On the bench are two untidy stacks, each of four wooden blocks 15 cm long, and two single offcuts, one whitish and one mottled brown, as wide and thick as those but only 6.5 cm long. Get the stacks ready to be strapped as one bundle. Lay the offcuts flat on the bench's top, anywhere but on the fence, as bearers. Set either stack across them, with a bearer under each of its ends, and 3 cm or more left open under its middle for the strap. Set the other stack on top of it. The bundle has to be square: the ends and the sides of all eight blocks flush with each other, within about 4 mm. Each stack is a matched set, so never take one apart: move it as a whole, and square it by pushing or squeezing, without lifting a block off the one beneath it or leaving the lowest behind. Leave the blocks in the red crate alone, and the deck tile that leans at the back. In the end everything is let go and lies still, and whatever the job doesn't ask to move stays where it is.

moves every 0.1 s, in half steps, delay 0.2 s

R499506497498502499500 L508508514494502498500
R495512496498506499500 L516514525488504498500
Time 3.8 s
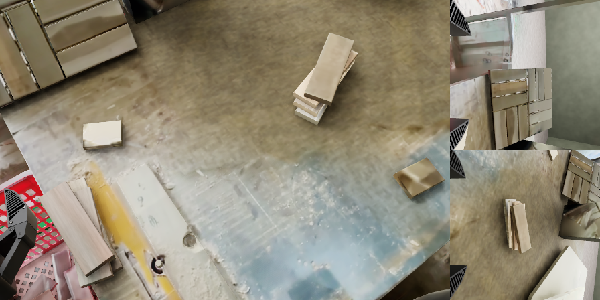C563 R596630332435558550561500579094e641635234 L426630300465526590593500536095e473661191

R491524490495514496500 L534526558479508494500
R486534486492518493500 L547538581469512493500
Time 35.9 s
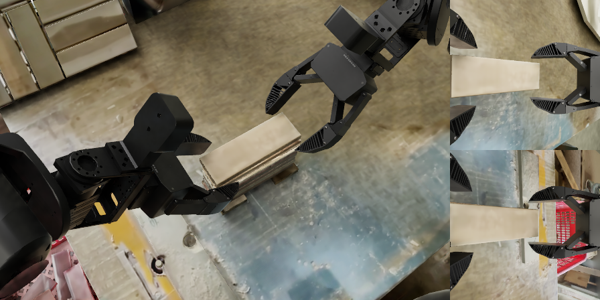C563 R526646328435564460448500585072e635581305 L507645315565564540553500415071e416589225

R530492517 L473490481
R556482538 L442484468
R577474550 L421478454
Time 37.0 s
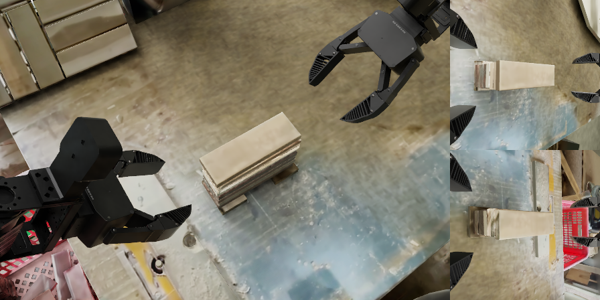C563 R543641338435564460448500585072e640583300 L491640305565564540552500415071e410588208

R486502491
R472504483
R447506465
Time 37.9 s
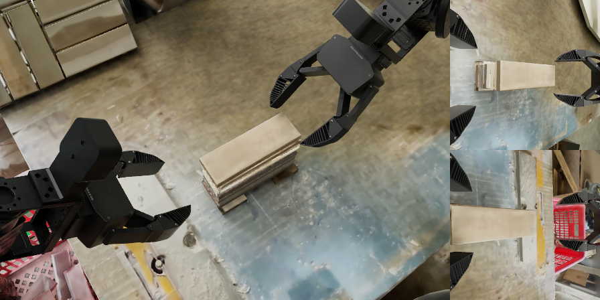C563 R526642327435564460448500585072e635580305 L491640305565564540552500415071e410588208

R496502494498500499470
R501504498498500499477
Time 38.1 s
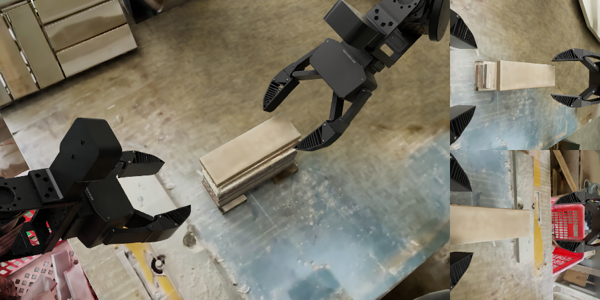C563 R524642326435564460447500585058e635580305 L491640305565564540552500415071e410588208

R500504500500500500492
R500504500501500498495
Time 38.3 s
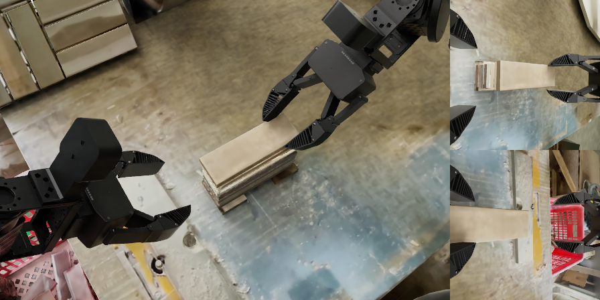C563 R524642326435564460448500585047e634580305 L491640305565564540552500415071e410588208

R500504500501500498495
R500502500500500500495
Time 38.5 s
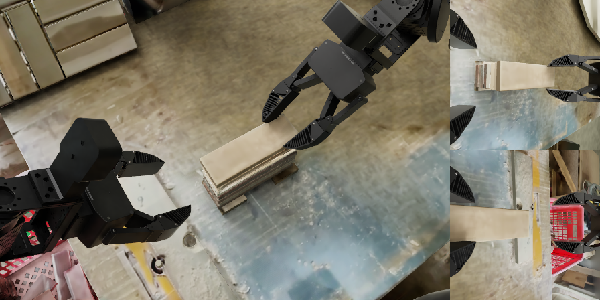C563 R524642326435564460447500585047e634580305 L491640305565564540552500415071e410588208

R500502500500500500525
R500502500500500500525
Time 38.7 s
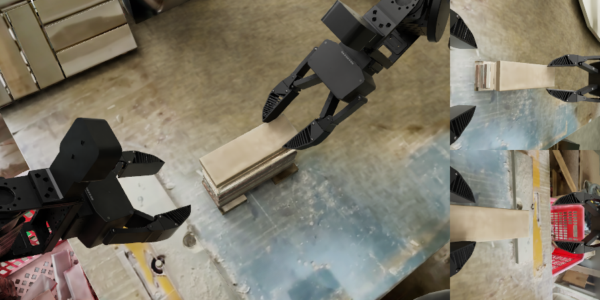C563 R524642326435564460447500585049e634580305 L491640305565564540552500415071e410588208

R500500500500500500520
R500500500500500500508
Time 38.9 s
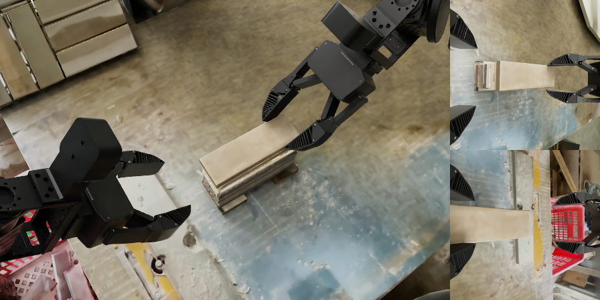C563 R524643326435564460447500585067e634580305 L491640305565564540552500415071e410588208

hold
hold
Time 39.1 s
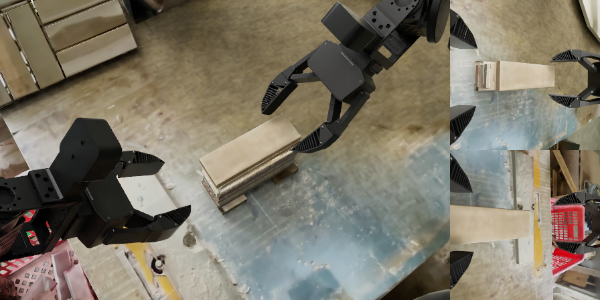C563 R524643326435564460447500585072e634580305 L491640305565564540552500415071e410588208

hold
hold
